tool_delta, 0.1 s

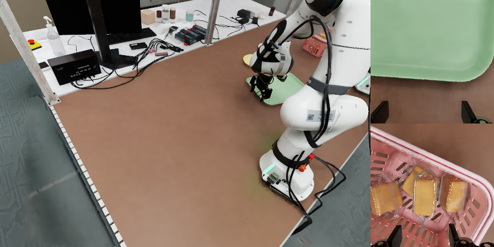R 1236 561 1640, -6 99 -9, 57 11 82, 61. L 489 740 902, 3 100 1, 40 0 -92, 89. Camera 767, 7 75 66, 100 -10 0

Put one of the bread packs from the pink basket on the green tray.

R524496532505501511501 L452518418500510501500
